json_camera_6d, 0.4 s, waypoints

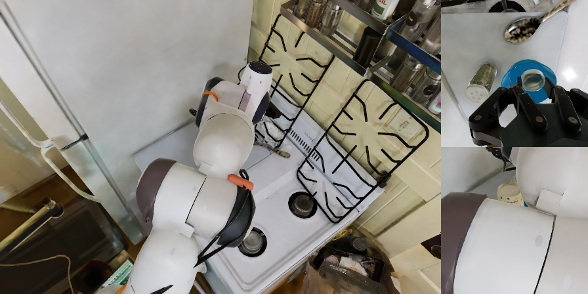R 61 -15 1179, -14 60 79, 54 71 -45, 43. Camera 1108, 1 -52 -85
{"arm": {"position": [0.061, -0.015, 1.179], "rotation": [0.832, -0.362, 0.421, 0.538, 0.714, -0.448], "gripper": 0.043}}

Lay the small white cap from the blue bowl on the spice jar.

{"arm": {"position": [0.024, -0.082, 1.138], "rotation": [0.833, -0.356, 0.424, 0.533, 0.726, -0.436], "gripper": 0.033}}
